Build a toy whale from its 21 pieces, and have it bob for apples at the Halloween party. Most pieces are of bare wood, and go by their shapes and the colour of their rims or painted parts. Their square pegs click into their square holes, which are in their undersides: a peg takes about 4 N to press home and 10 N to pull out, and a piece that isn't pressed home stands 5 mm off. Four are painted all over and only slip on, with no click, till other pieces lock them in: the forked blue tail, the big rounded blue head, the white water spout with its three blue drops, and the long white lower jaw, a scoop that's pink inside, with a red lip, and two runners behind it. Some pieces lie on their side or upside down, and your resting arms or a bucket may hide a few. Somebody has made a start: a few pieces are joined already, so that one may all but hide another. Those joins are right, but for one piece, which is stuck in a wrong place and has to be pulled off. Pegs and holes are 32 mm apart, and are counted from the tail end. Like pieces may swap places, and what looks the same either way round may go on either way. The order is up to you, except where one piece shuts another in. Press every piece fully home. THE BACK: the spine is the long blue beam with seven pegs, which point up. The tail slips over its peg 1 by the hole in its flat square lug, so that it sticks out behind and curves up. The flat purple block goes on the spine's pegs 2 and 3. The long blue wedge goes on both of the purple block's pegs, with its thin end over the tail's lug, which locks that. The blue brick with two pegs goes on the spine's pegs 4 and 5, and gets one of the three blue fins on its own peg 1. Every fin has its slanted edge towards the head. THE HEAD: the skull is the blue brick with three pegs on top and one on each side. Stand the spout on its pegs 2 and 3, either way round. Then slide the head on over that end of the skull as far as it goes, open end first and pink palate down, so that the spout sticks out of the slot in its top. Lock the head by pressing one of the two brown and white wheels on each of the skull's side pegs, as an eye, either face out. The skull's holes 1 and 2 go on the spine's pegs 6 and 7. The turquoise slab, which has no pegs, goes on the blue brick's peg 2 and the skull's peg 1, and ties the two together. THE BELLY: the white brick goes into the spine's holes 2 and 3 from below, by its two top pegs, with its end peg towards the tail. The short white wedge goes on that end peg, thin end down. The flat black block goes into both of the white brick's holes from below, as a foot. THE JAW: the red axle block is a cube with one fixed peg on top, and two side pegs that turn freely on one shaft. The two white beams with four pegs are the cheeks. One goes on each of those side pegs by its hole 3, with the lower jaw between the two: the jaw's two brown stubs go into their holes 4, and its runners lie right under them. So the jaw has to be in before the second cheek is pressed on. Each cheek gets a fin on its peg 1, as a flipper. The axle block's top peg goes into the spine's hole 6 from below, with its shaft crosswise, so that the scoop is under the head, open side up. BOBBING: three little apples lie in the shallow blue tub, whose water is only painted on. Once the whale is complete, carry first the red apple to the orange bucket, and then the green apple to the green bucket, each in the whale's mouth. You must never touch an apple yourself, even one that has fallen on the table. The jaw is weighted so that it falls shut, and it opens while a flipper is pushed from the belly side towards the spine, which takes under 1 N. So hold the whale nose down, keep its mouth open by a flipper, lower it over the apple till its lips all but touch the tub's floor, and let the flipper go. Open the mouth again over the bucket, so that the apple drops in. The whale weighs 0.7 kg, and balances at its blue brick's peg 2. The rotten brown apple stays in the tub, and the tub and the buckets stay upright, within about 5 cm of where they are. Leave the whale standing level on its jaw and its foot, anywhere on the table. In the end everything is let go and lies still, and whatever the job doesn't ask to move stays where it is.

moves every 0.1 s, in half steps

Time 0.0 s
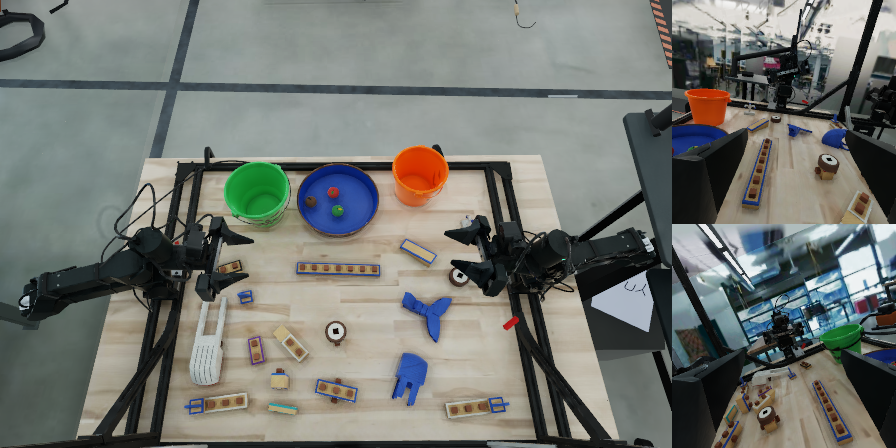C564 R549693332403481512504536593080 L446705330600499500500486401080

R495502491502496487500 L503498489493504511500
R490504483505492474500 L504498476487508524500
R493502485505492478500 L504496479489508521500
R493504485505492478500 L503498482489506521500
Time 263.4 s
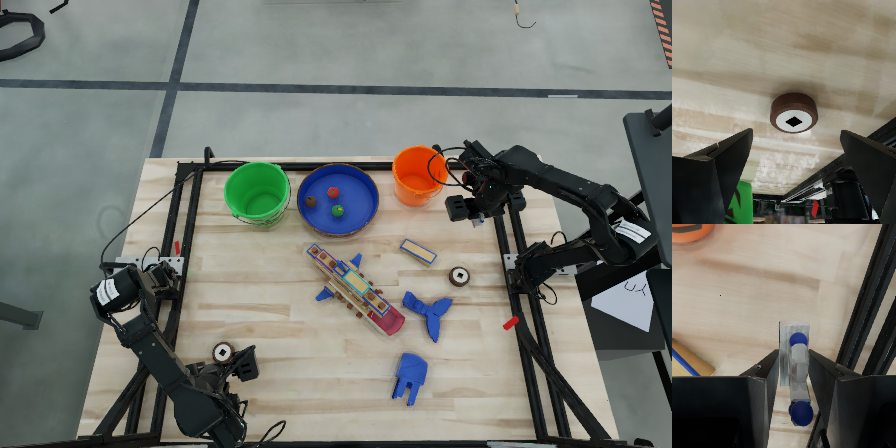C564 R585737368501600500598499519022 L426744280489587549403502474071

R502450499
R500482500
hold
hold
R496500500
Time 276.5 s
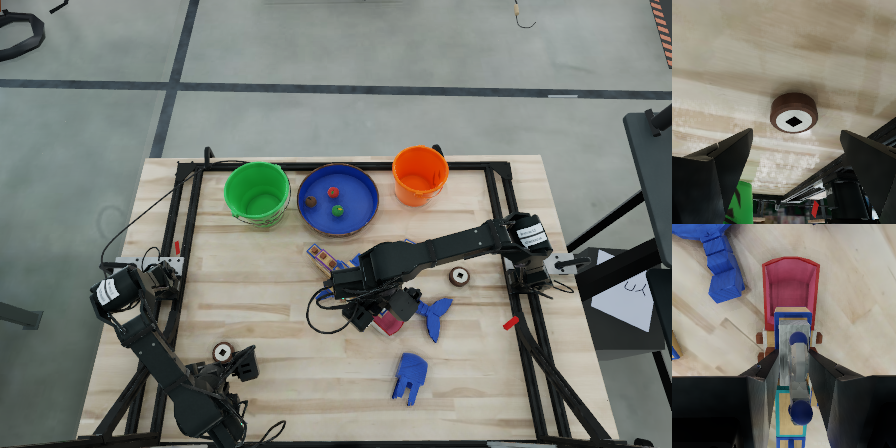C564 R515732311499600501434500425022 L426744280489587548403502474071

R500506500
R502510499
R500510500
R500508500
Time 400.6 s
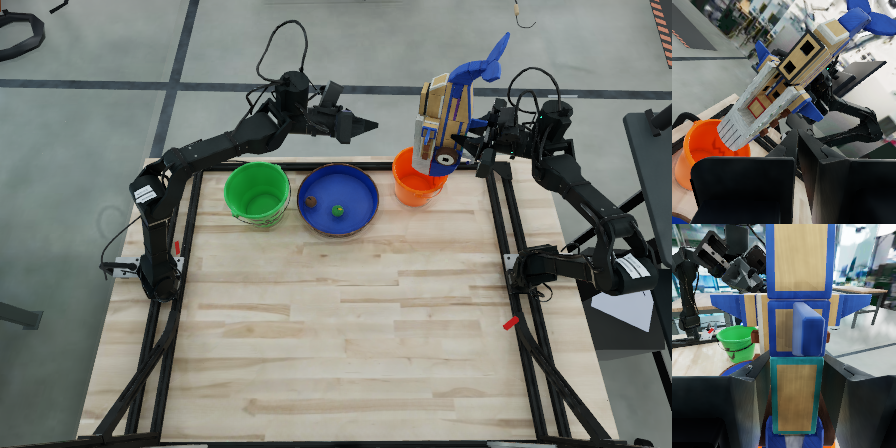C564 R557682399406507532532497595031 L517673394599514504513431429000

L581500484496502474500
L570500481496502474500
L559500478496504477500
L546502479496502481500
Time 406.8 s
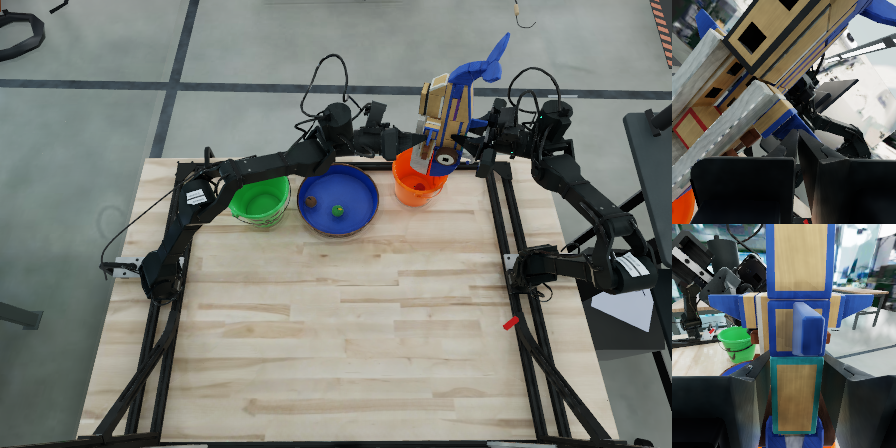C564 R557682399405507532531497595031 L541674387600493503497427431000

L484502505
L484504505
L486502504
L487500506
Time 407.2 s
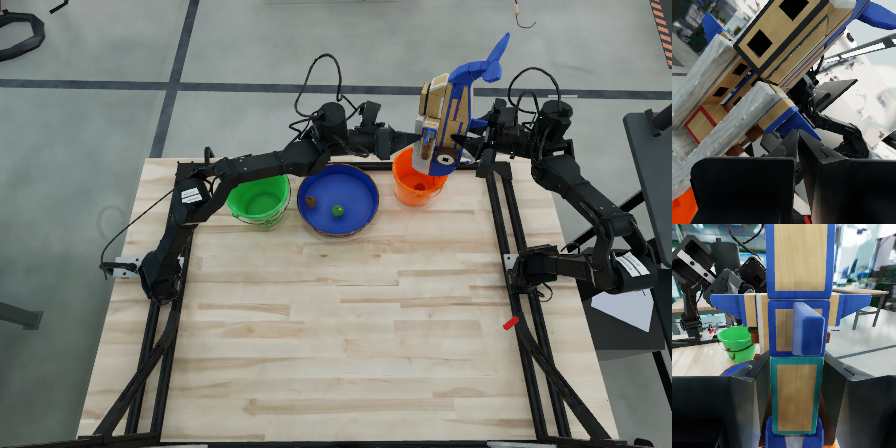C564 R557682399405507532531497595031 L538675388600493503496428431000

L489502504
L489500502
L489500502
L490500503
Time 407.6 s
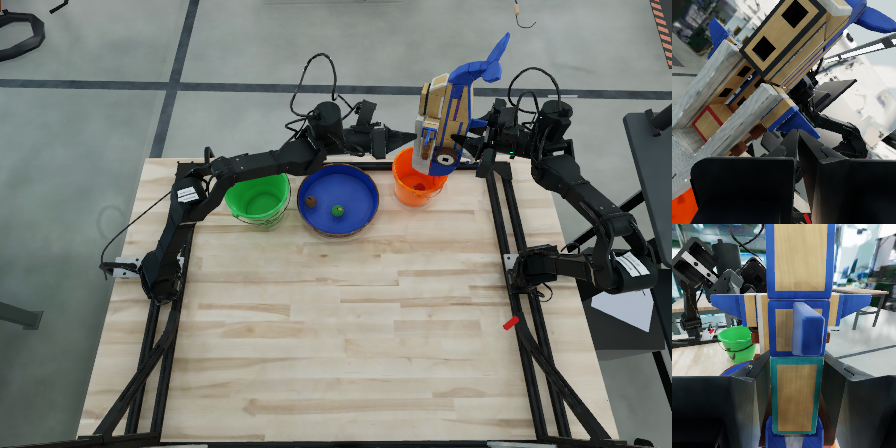C564 R557682399405507532531497595031 L536675388600493503496428431000

L490502503
L492500502
R500488500 L497488502
R500476500 L499476498
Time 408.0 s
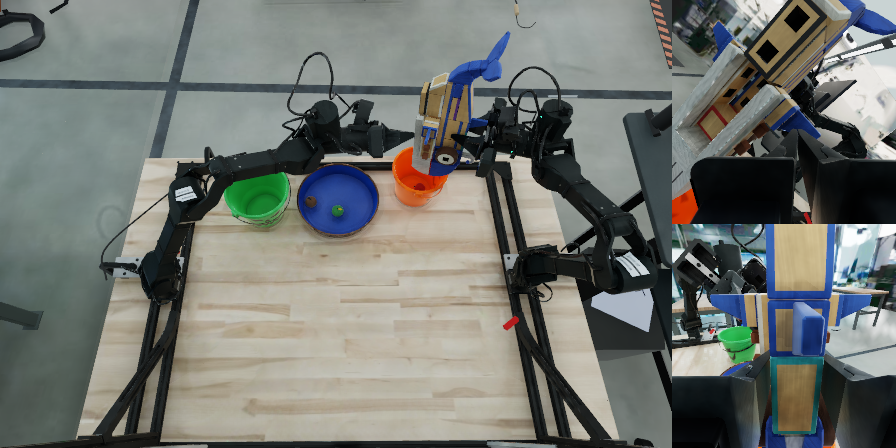C564 R557681399405507531531497595031 L535674389600493503496427431000

R499480498 L499478498
R499492498 L500492500
hold
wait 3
L495502499499498503500
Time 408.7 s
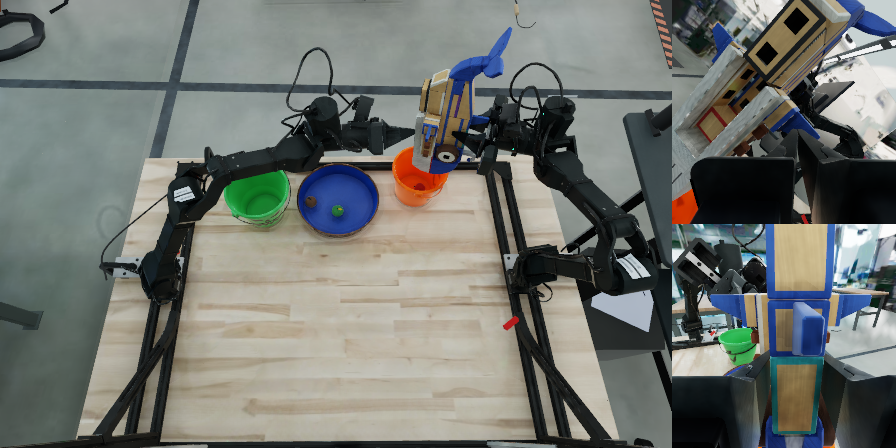C564 R557679399405507531531497595031 L534672389600493503496427431000

L479504496500498507500
L455506492499496514500
L433512486500494523500
L411522481499492529500
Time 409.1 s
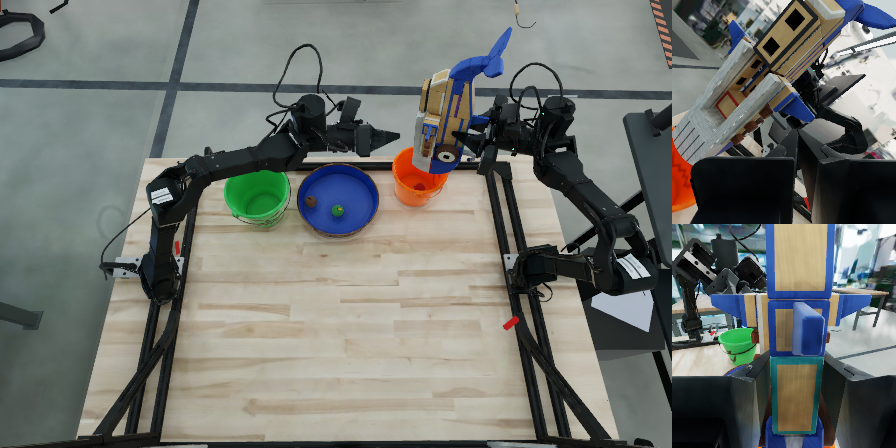C564 R557679399405507531531497595031 L524673386600504505507427432000

L396534471498492532500
L382548463499494533500
L374562457498494536500
L373570452497496534500
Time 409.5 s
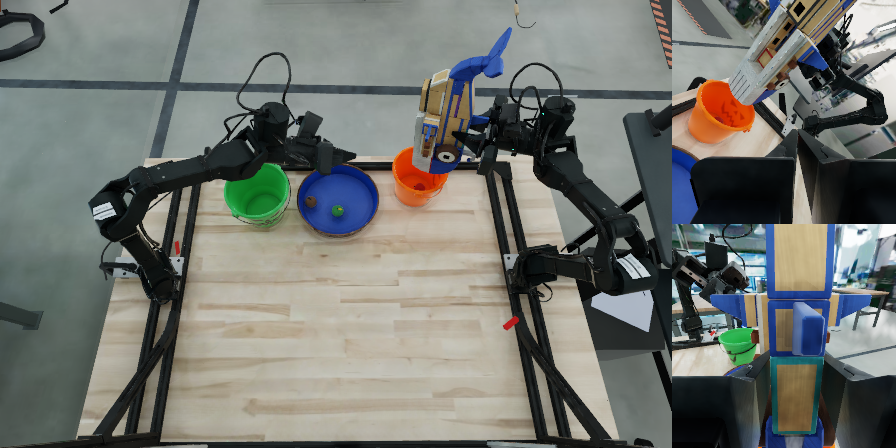C564 R557679399405507531531497595031 L500682378596528509526430434000

L383570449497498530500
L399566456497498525500
L423552465498498520500
L452534478500500512500
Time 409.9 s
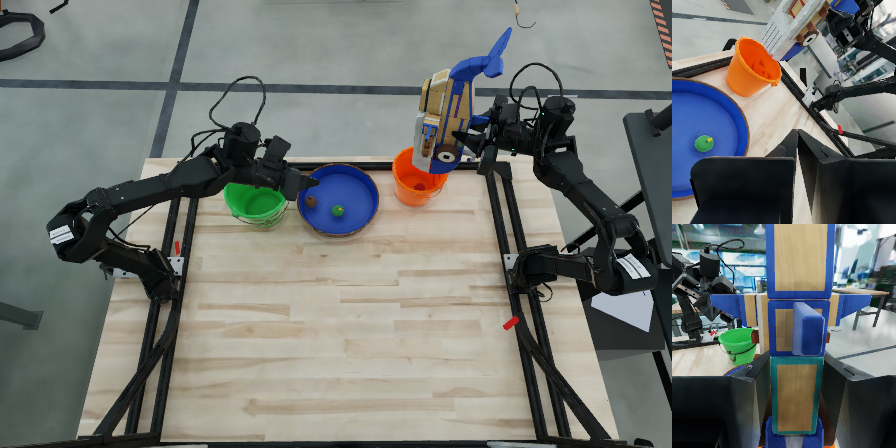C564 R557679399405507531531497595031 L481693370590543509538434435000

L480514491
L495502499
hold
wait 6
R494498501
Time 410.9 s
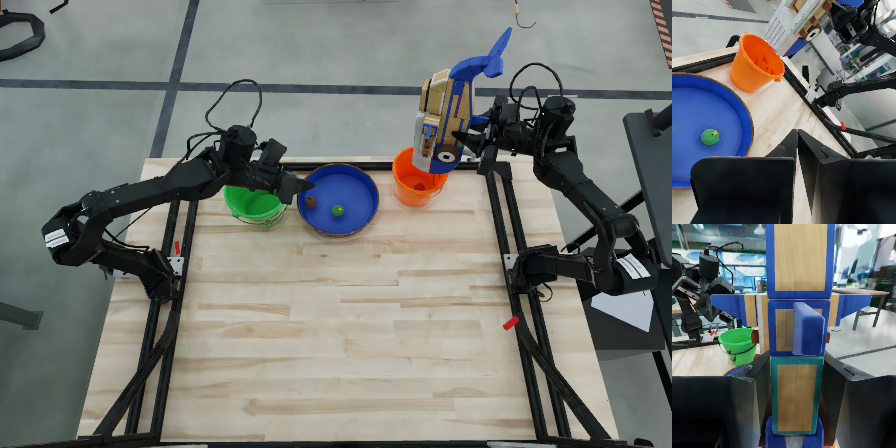C564 R556679399405507531531497595031 L479694369590544509538434435000

R476500503
R448500506499498498490
R420500504499496498490
R400498497500496500490
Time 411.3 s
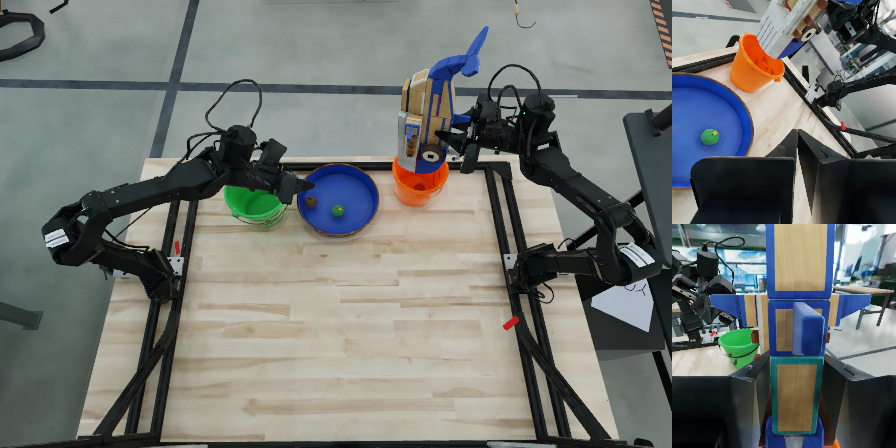C564 R544680399405508530529497596031 L479694369590544509538434435000

R384498486501496502490
R372496474503494501490
R370498459501494502490
R374498445500496504490
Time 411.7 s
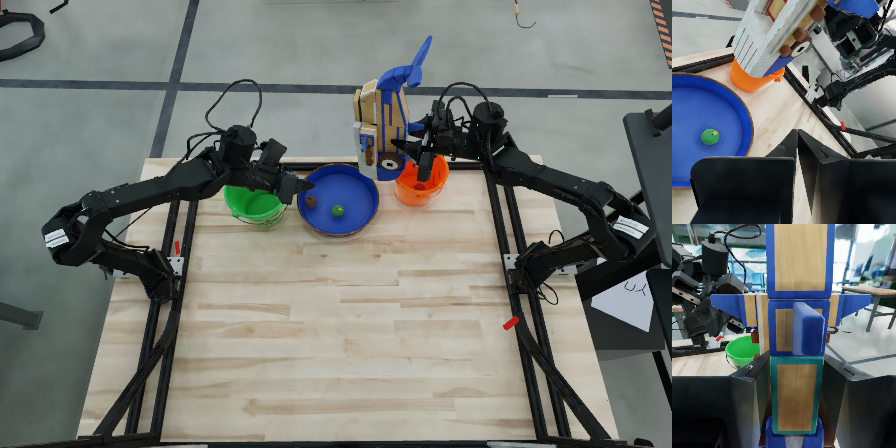C564 R519681393404508526526496597031 L479694369590544509538434435000

R387496440499498505490
R406498440500496504490
R432498450
R459498466499500503490
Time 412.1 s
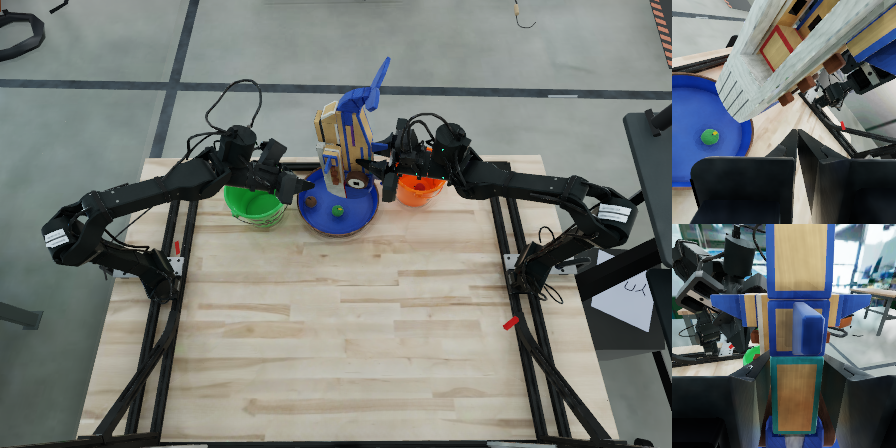C564 R502681381403507523523497597031 L479694369590544509538434435000

R486496488
R498496501
R501494502
R500494500
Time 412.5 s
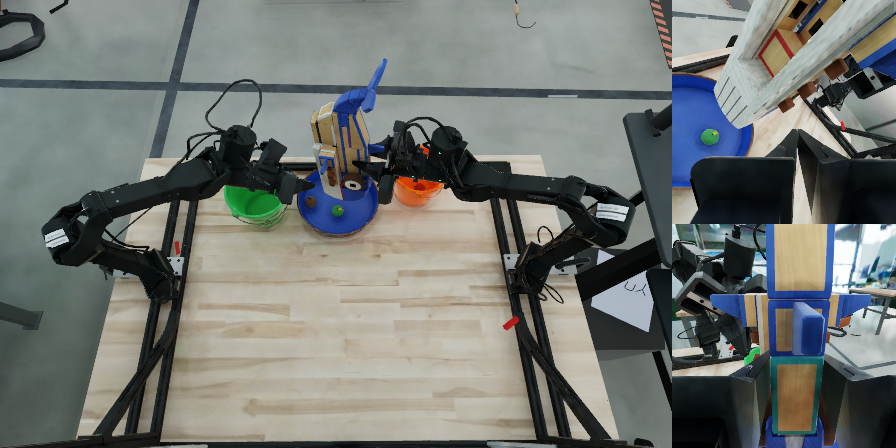C564 R501681381403507524524498597031 L479694369590544509538434435000

R499496498
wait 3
R498510501
R495542503
R493578504
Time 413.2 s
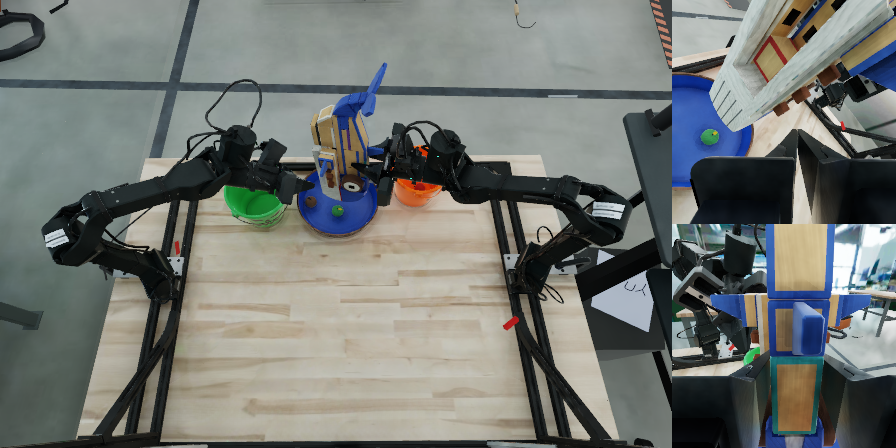C564 R500686381403506524524497597031 L479694369590543509538434435000

R497600502
R502590499
R505560497
R503526498
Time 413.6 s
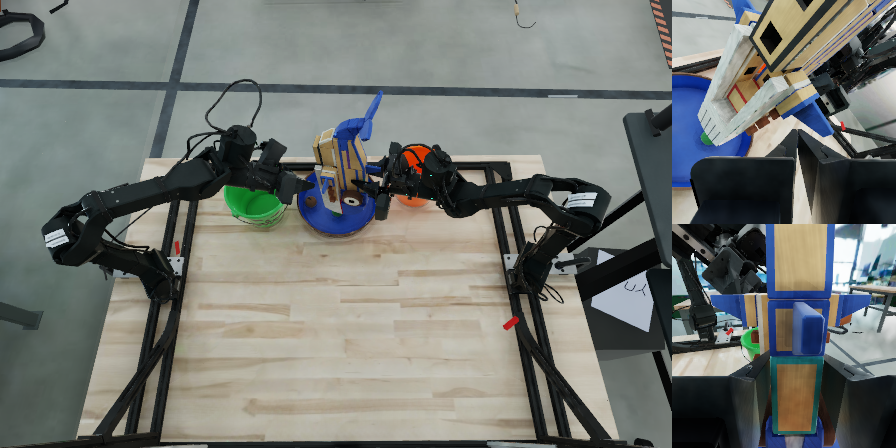C564 R500701381403506524524497597031 L479694369590543509538434435000

R502506499
hold
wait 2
R499504498 L511498496
L522494494
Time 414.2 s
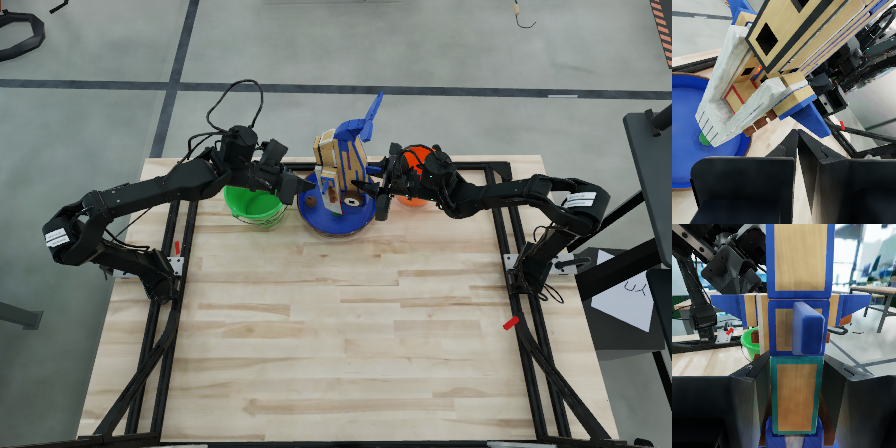C564 R500701381403506524524497597031 L481694368590544508538435434000

R500504500 L527492491
L528494492
R500502500 L530498491
L529500494
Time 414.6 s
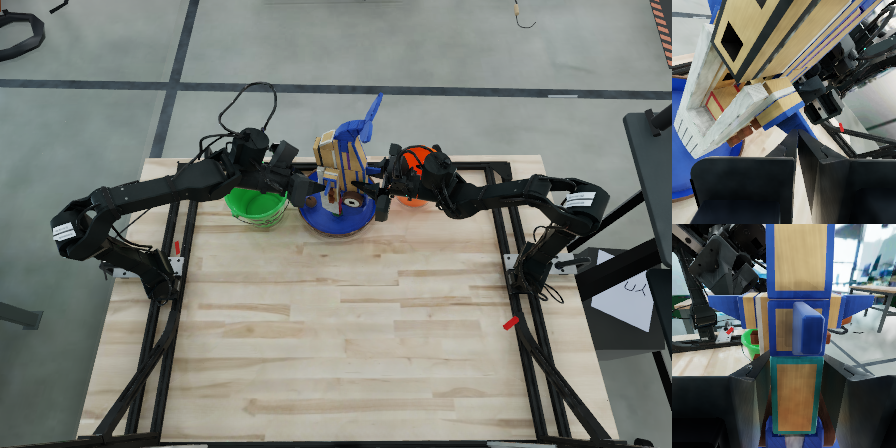C564 R500701380403506524524497597031 L486693367589544509538435434000

L520498495
R498504501 L520502498
R500506500 L523506496
R500508500 L524512493
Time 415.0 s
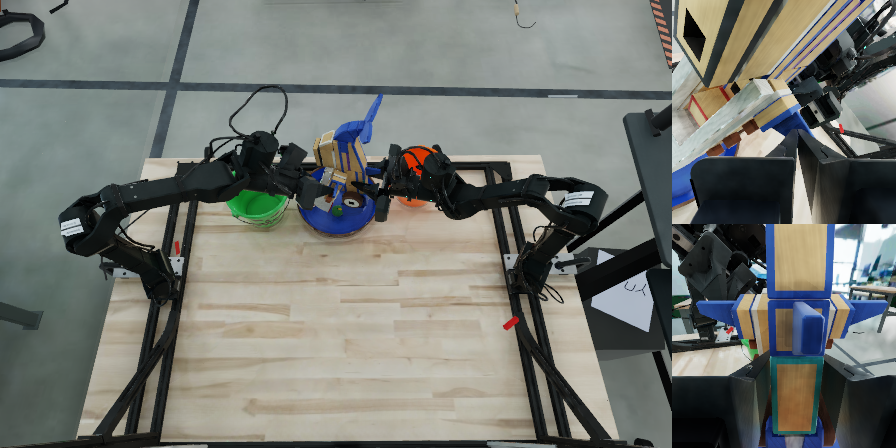C564 R500702381403506524524497597031 L491694366589544508538435434000

R500506500 L514506496
R500510500 L506512499
R500518500 L501514502
R500522500 L501518502
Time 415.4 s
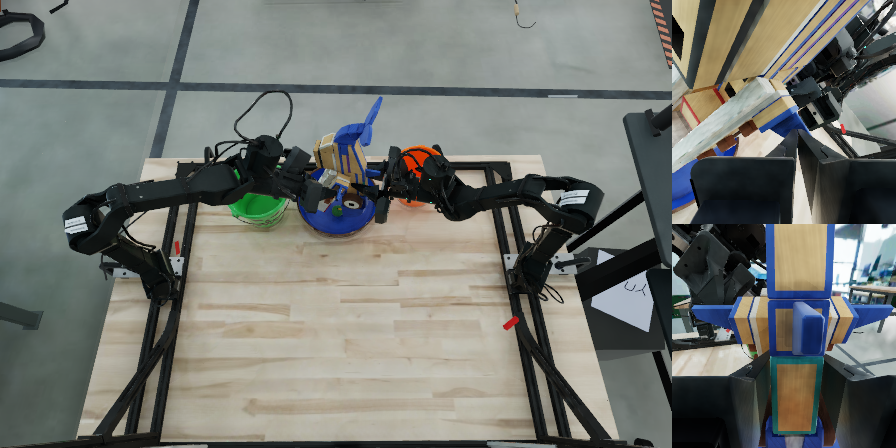C564 R500704381403506524524497597031 L492697365589544509538435434000

R500520500 L501520502
R501512502 L502514499
R501512502 L499514498
R498512501 L502512499
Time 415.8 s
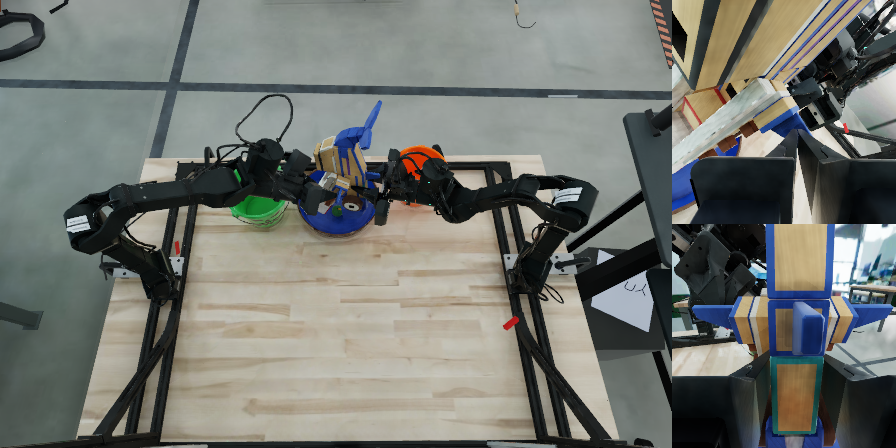C564 R500707381403506524524497597031 L492699366589544509538435434000

R498516501 L501512502
R500514500 L501512502
R501510502 L500510500
R501510502 L500510500
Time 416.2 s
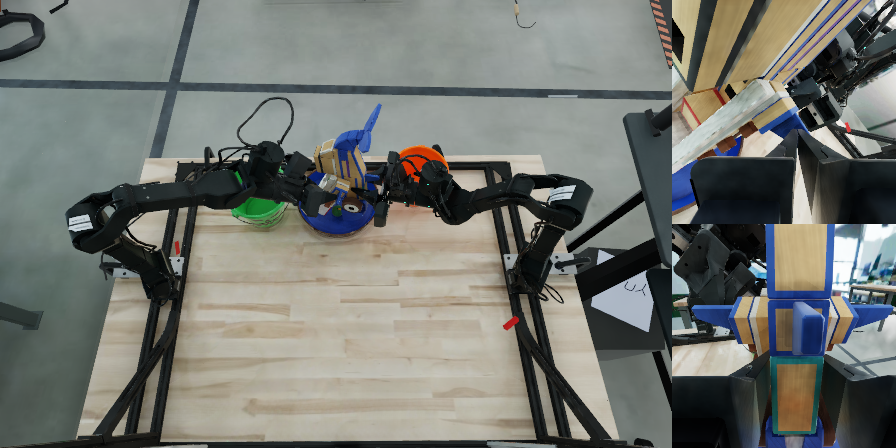C564 R500709381403506524524497597031 L492701366589544509538435434000

R500510500 L500510500
R500510500 L500510500
R500510500 L500510500
R500510500 L500510500
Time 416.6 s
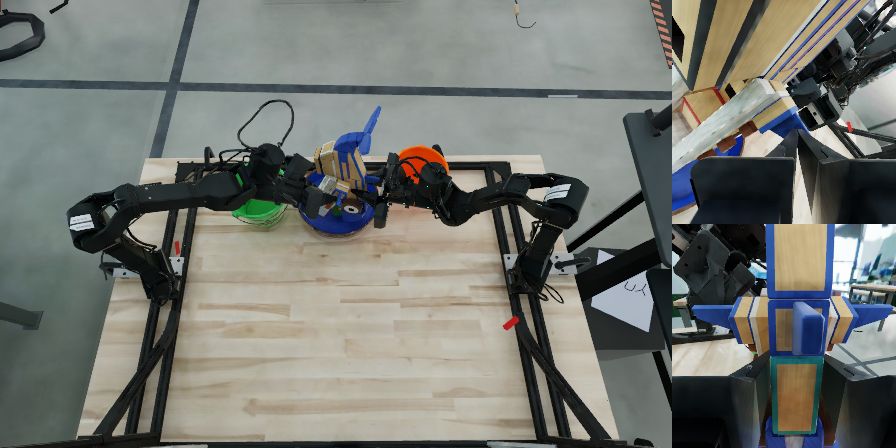C564 R500711381403506524524497597031 L492703366589544509538435434000

R501510502 L500510500
R500510500 L500510500
R500506500 L501508502
R500508500 L501508502
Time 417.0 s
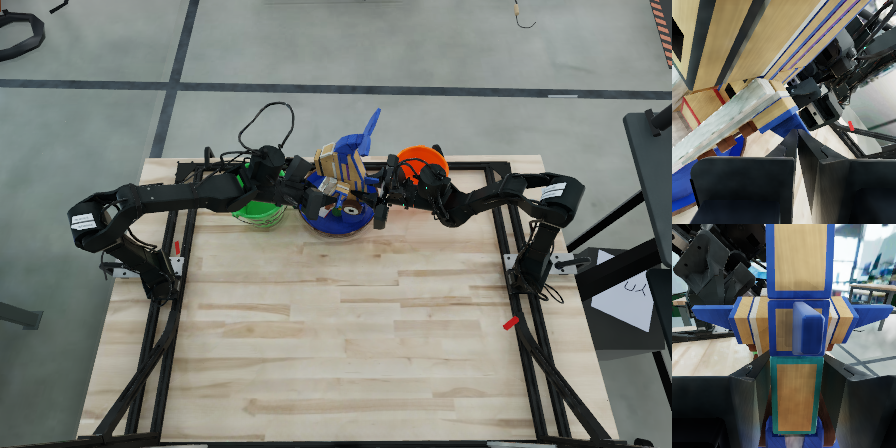C564 R500712381403506524524497597031 L492705366589544509538435434000

R501508502 L500508500
R501506502 L500508500
hold
hold
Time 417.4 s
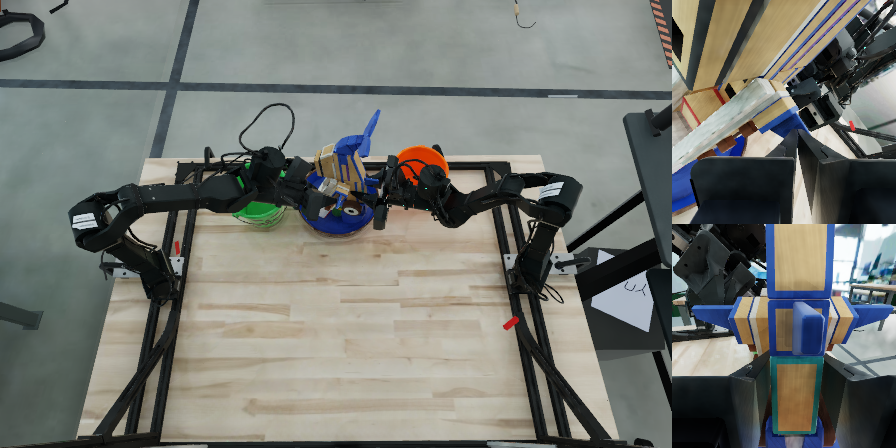C564 R500713381403506524524497597031 L492706366589544509538435434000

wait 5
L488500503
L477500504
L472498508
R500498500501498502490 L472498508
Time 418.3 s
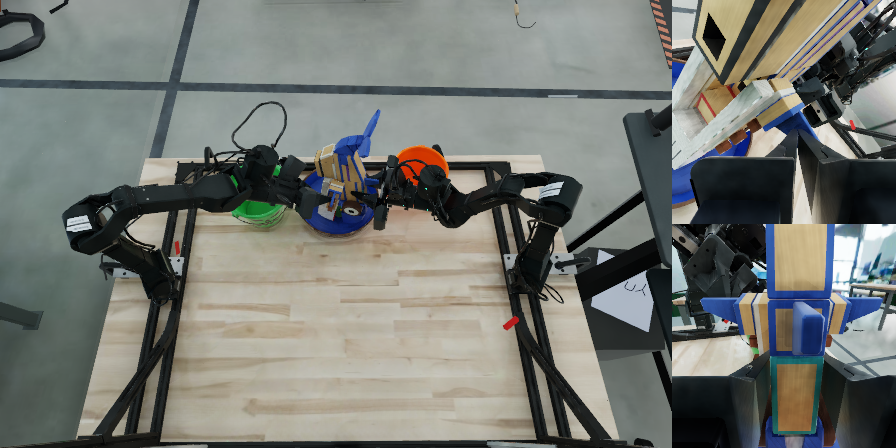C564 R500713381403506524524497597031 L488706367589544509538435435000

L470502509
L470502504
L471500506
L475500506
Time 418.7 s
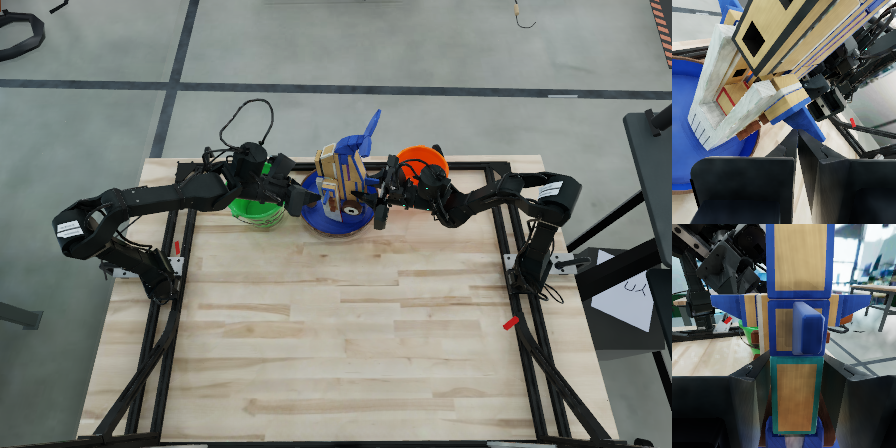C564 R500713381403506523523497597031 L482706368590544509538435435000

L480498505500498500500
L481500504
R500498500 L489498504
R502496499 L497496502
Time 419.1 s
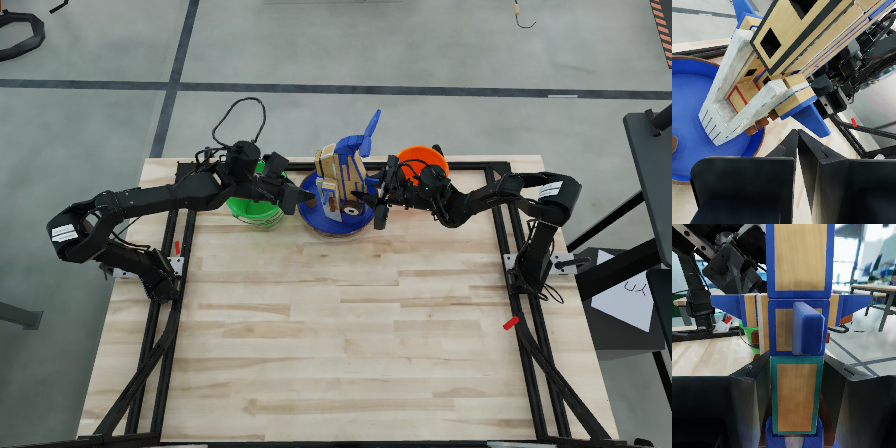C564 R500713381403506523523497597031 L479706369589544510539434436000

R500468500 L499466498
R501438497 L499438498
R502424499 L499422498
R502424499 L497428499
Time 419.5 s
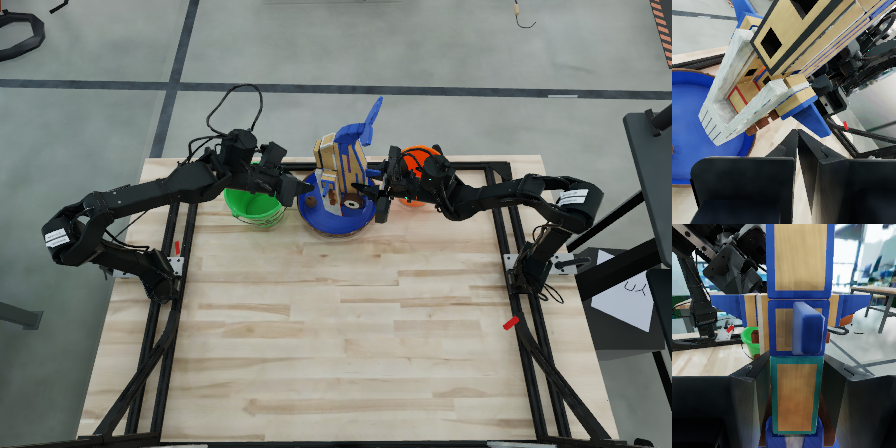C564 R500702381403506523523497597031 L479695369589544509539434435000

R502426499 L499426498
R502428499 L497428499
R502426499 L499426498
R502426499 L499428498
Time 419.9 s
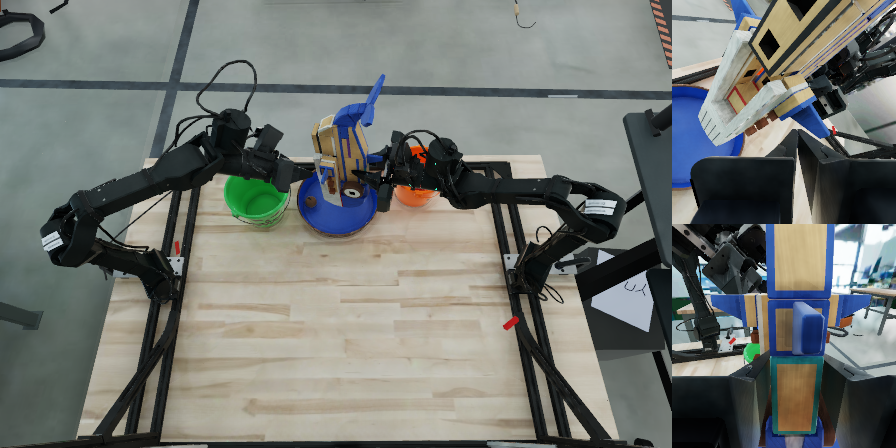C564 R500688381403506523523497597031 L479680369589544509539434435000

R502426499 L497428499
R502426499 L497428499
R502456499 L499456498
R501484497 L501484497
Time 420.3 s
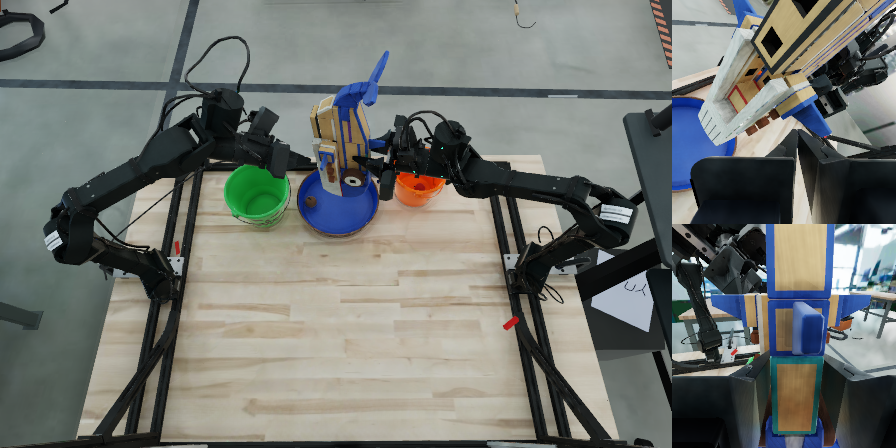C564 R501677381403505523523497597031 L479670369589544510539434435000

L500500500
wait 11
L497500502
L480500510507502500500
L458500516514502503500
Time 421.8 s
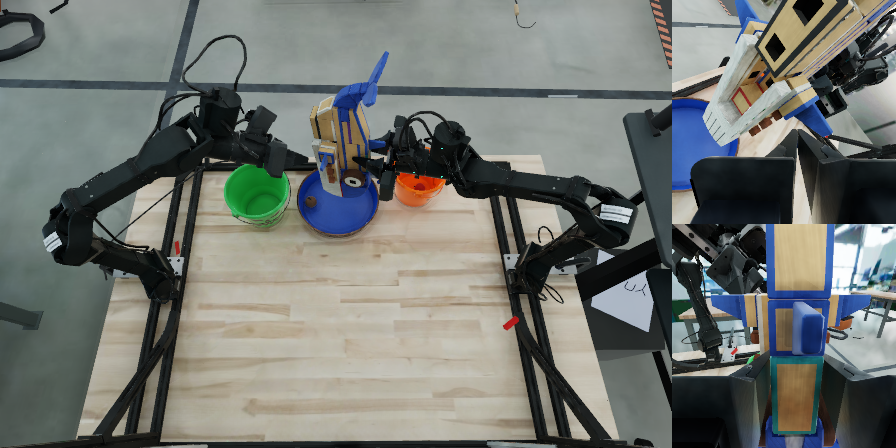C564 R501677381403506523523497597031 L476669370589544510539436433000

L439500518522502505500
L424500520527502507500
L414504517532502506500
L407506512535502507500
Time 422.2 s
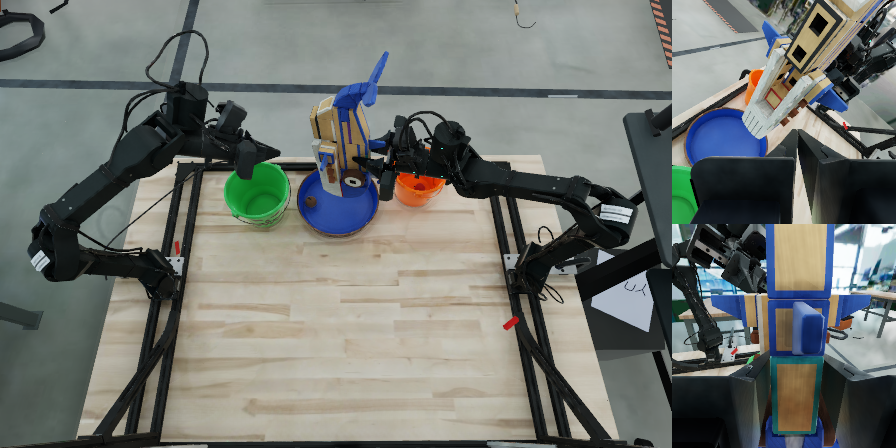C564 R501677381403506523523497597031 L461669374588544517539452422000

L405510506537502511500
L407510500535502512500
L413512492535502512500
L422516486534504510500
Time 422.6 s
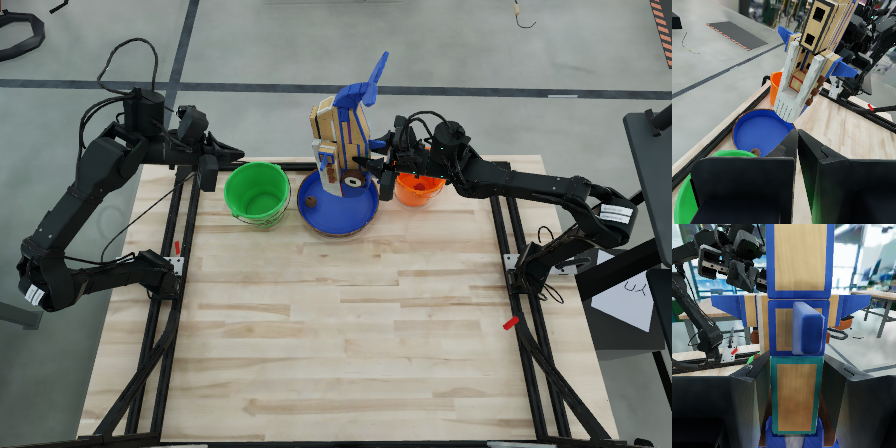C564 R501677381403506523523497597031 L442670373586545526540475412000

L431516483531504509500
L443514483528502509500
L457512484523502507500
L469510488518500506500
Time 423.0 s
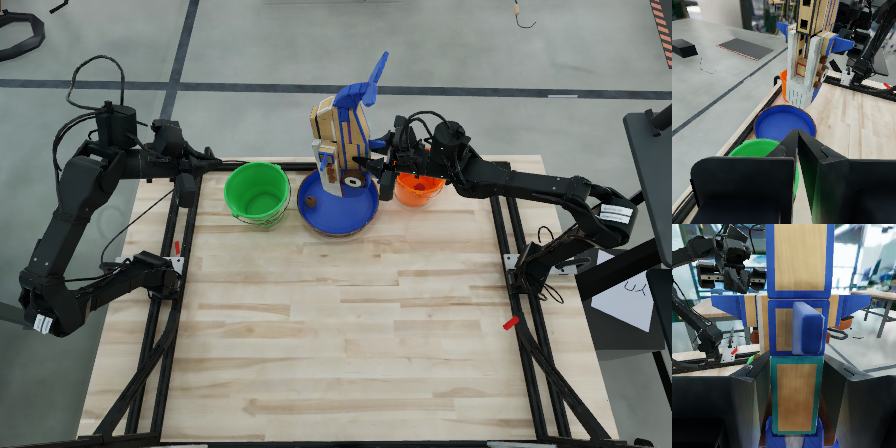C564 R501677381403506523523497597031 L432672370584543533539494408000

L483506491509500504500
L493504497
hold
hold
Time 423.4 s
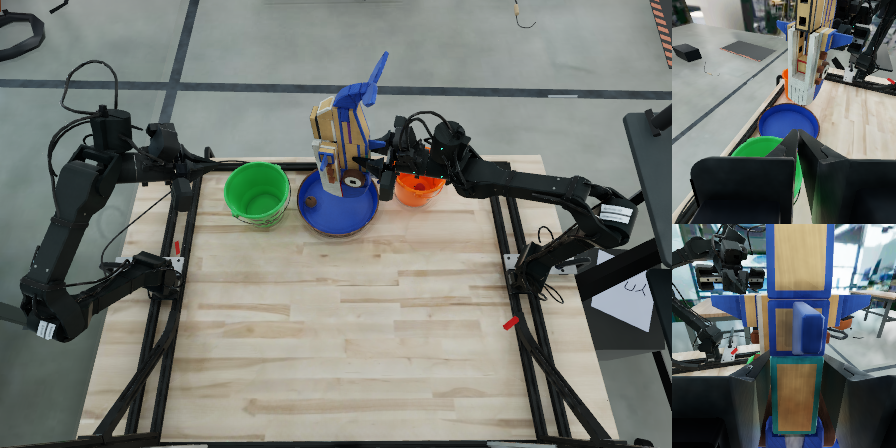C564 R501677380403506523523497597031 L430672369583543534539497408000

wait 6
R495496503
R480492505500498500490
R461486509500494500490
R443480513500492500490
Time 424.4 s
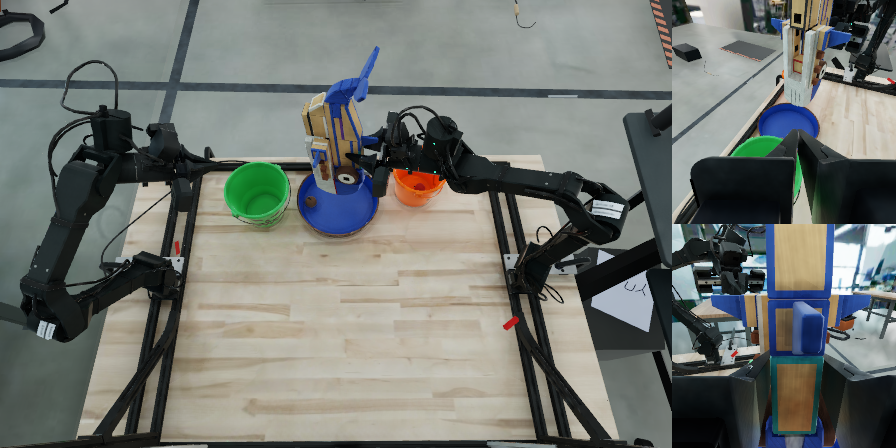C564 R495675382402506521521497598031 L430672369583543534539497408000

R427480514500490500490
R415480514501488502490
R406486515501486502490
R403490514502486499490
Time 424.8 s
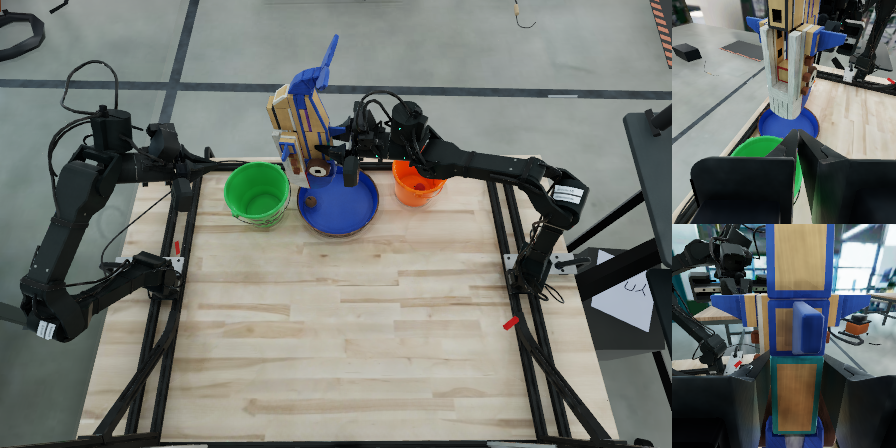C564 R477673385401505513513497599031 L430672369583543534539497408000

R402496512502486499490
R406504510501486502490
R412512504501486502490
R421518501500486500490
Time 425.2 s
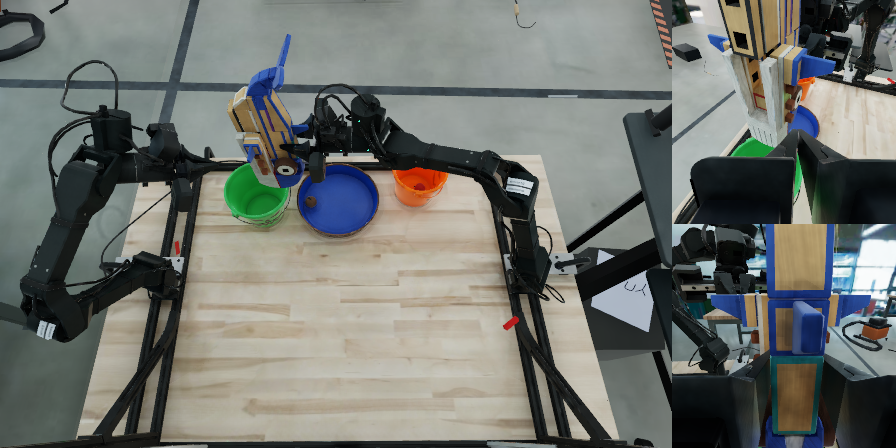C564 R458675386400506503503497600031 L430672369583543534539497408000

R434516500500488500490
R448514499501490502490
R461512498503494501490
R478506499
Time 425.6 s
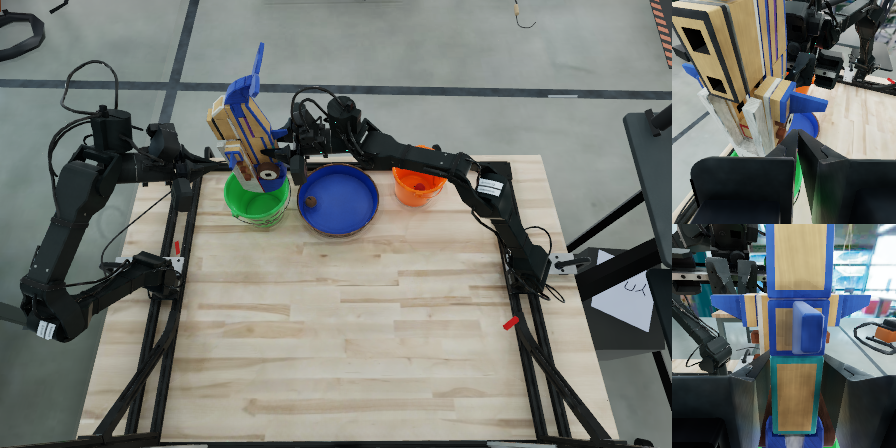C564 R449679386400506497497497600031 L430672369583543534539497408000

R492500498
hold
R500494500
R500496500
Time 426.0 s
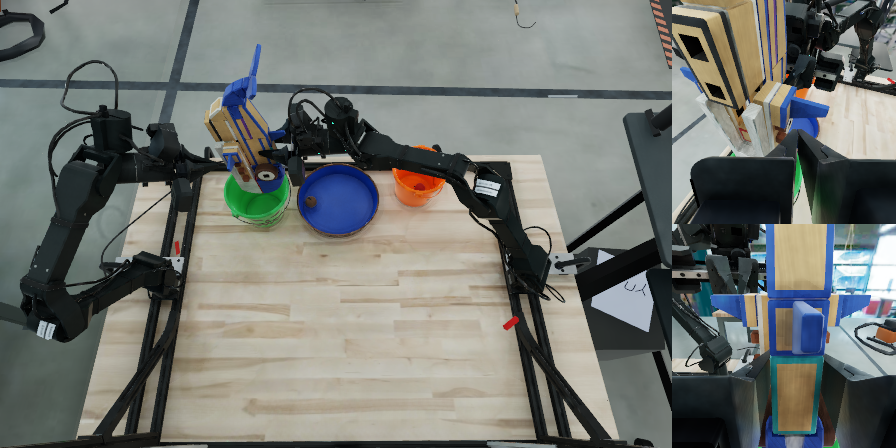C564 R448679386400506497497497600031 L430672369583543534539497408000

hold
hold
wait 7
L512498500
R501500502 L521492499502500499500
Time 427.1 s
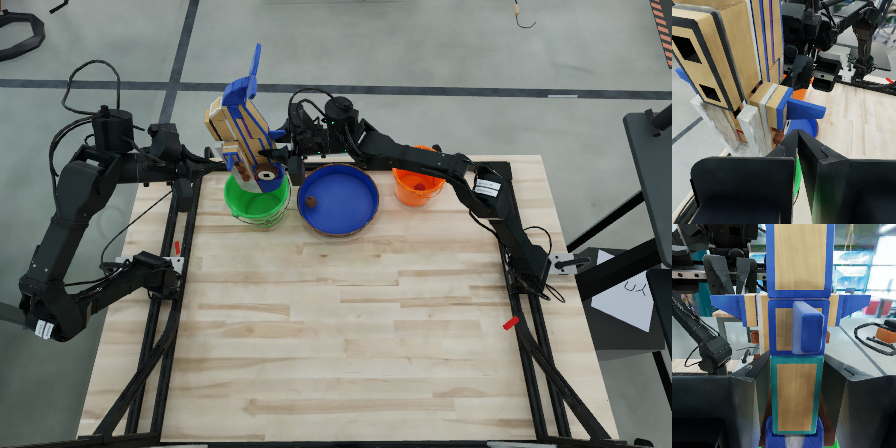C564 R448679386400506497497497600031 L432672369584543534538497408000

R501500502498498501490 L525492499
L520494502
L519494500
L519496500
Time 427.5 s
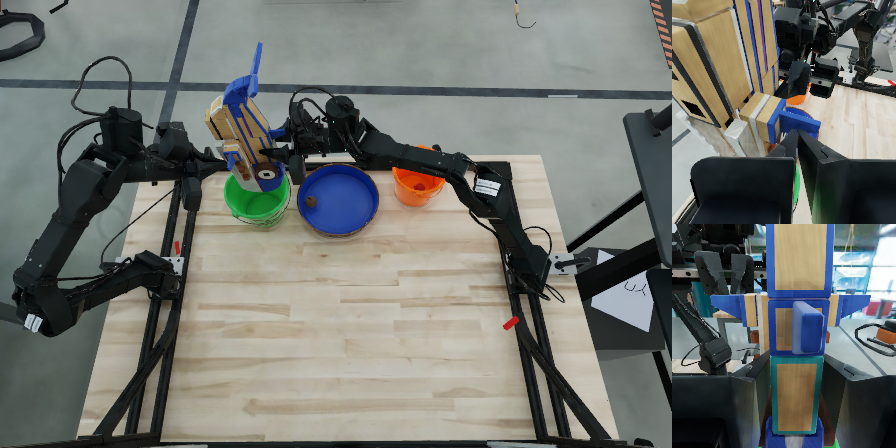C564 R448679386400505497496497600031 L436671369583543534539498408000

R500504500 L519496500
L517498501
L514498501
L514498501501500497500
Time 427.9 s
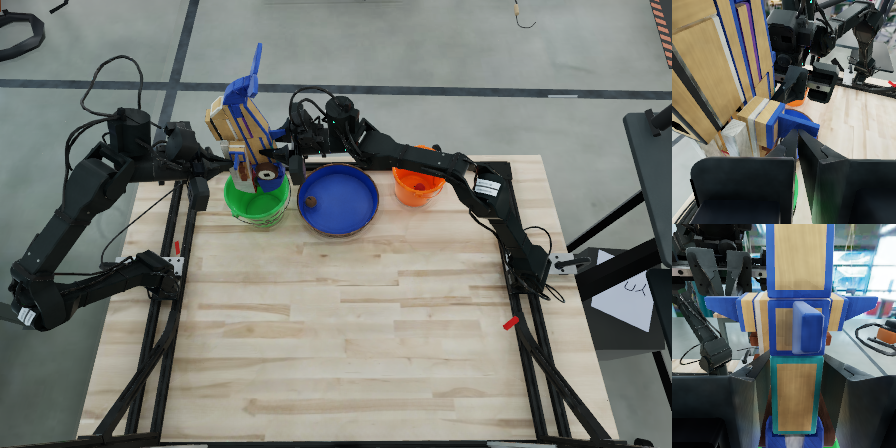C564 R448679386400505496496497600031 L439671369583543534539498408000

L512498500
L507498500
L507500500
L509502499
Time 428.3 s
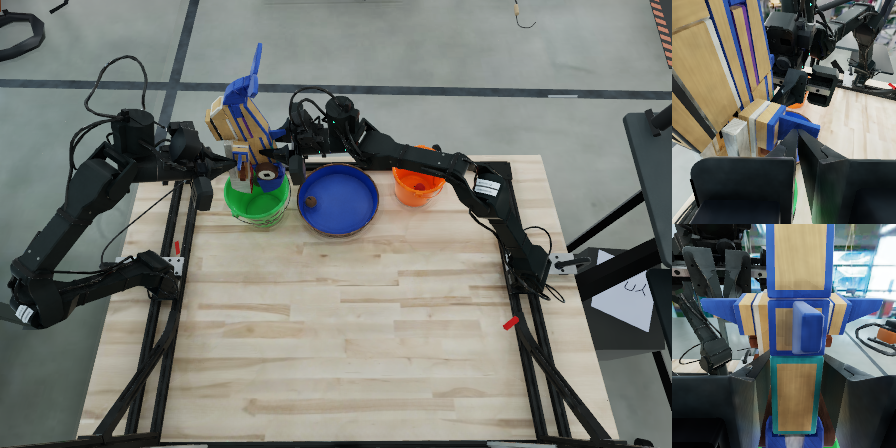C564 R448679386400505496496497600031 L441671369584543534539498408000

L509502499
L508502502
L510500501
L510502501
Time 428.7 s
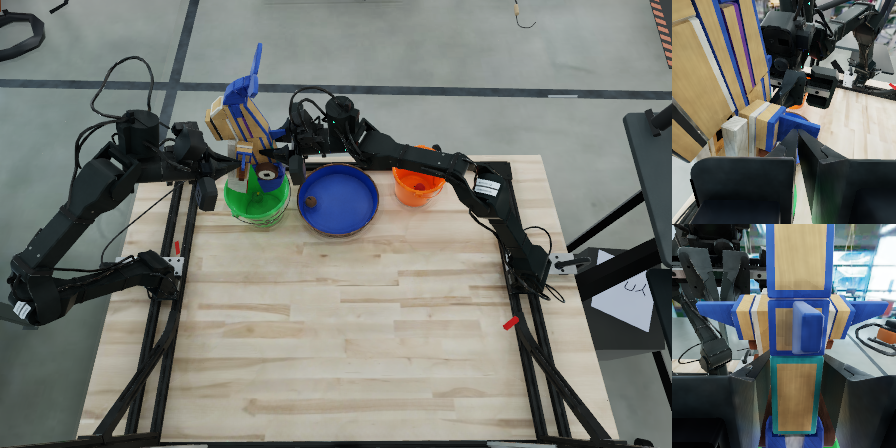C564 R448679386400505496496497600031 L443671369584543534539498408000

L510502501
L509502499
L509502499
L510502501
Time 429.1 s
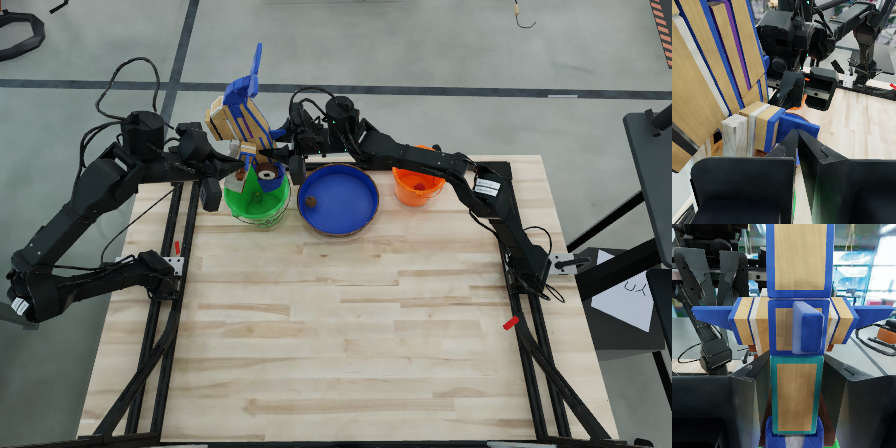C564 R448680386400505496496497600031 L445672369584543535539498408000

L507502500
hold
hold
hold
